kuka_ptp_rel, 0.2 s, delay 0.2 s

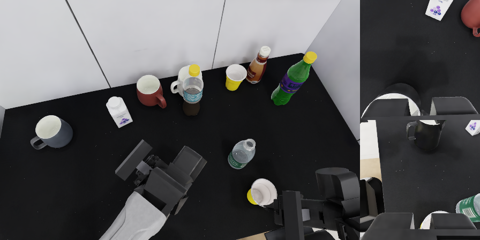R joints -5 37 35 -66 -42 -72, 137 -235 101, 35 64 -69, 93 -32 17, 1. L joints -53 110 93 -62 -30 -86, 282 9 102, 51 17 -84, 54 -82 16, 4. Camera 152 1 749, 41 -12 -90, -28 -96 0

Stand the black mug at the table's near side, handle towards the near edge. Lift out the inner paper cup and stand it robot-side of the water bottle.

R: PTP_REL {A1 -0.24, A2 0.13, A3 -0.05, A4 -0.12, A5 -0.12, A6 -0.33}
R: GRIP(1.4)
L: PTP_REL {A1 0.12, A2 -0.50, A3 -0.26, A4 0.39, A5 0.09, A6 0.29}
L: GRIP(0.0)
